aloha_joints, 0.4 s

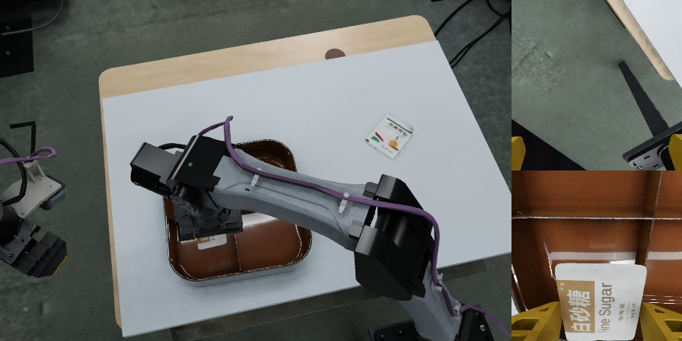R joints 54 124 110 -75 0 56, 251 34 101, 2 3 -100, -4 -100 -3, 48. L joints 0 88 81 -83 0 41, 260 312 170, -1 0 -100, -65 -76 0, 92. Camera -3 8 852, 41 -9 -91, -21 -98 0
[0.002, 1.541, 1.412, -1.451, -0.003, 0.713, 0.99, 0.940, 2.159, 1.926, -1.304, 0.001, 0.978, 0.52]

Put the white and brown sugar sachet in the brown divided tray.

[0.002, 1.541, 1.412, -1.451, -0.003, 0.713, 1.00, 0.987, 2.248, 1.861, -1.194, 0.001, 1.025, 0.38]
